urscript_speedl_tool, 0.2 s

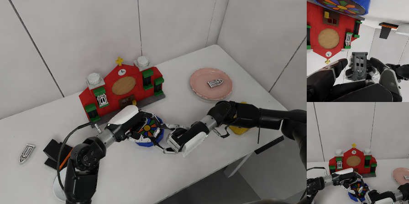R 16 650 350, -91 10 41, -39 19 -90, 45, tips -10 117 178, -8 184 179, -9 118 108, -35 125 113, -59 129 105. L 4 625 345, 77 62 -13, 40 -32 86, 30, tips 8 124 180, 8 176 179, 12 122 112, 39 125 116, 64 129 106. Camera 789, 0 80 60, 100 0 0

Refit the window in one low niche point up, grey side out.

speedl(in_tool([0.003, -0.002, 0.028, 0.04, -0.01, 0.06]), a=5) # right
rq_move(124) # right
set_thumb([0.000, 0.000, 0.000]) # right
set_index([0.000, 0.000, 0.000]) # right
set_middle([0.000, 0.000, 0.000]) # right
set_ring([0.000, 0.000, 0.000]) # right
set_little([0.000, 0.000, 0.000]) # right
speedl(in_tool([0.000, 0.000, 0.000, 0.00, 0.00, 0.00]), a=5) # left
rq_move(221) # left
set_thumb([-0.001, 0.005, -0.001]) # left
set_index([0.000, 0.000, 0.000]) # left
set_middle([0.000, 0.000, 0.000]) # left
set_ring([0.000, 0.000, 0.000]) # left
set_little([0.000, 0.000, 0.000]) # left
